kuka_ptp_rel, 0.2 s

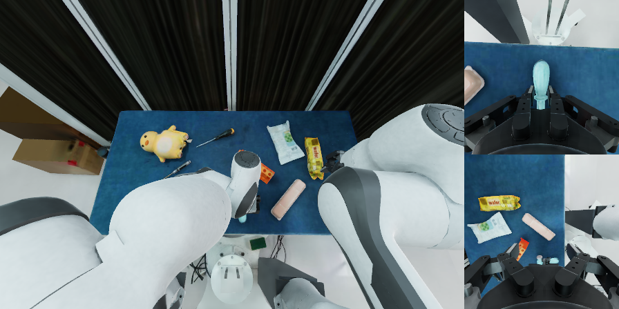R joints 0 -41 1 -153 1 113 46, 333 -246 314, 1 0 -100, -100 1 -1, 85. L joints -40 15 0 -144 -19 147 107, 305 -31 34, -25 -2 -97, -9 100 0, 24. Camera 193 5 829, 39 2 -92, 6 -100 0

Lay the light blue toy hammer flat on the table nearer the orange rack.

L: PTP_REL {A1 -0.20, A2 1.13, A3 -0.17, A4 0.70, A5 0.10, A6 0.37, A7 0.15}
L: GRIP(0.2)
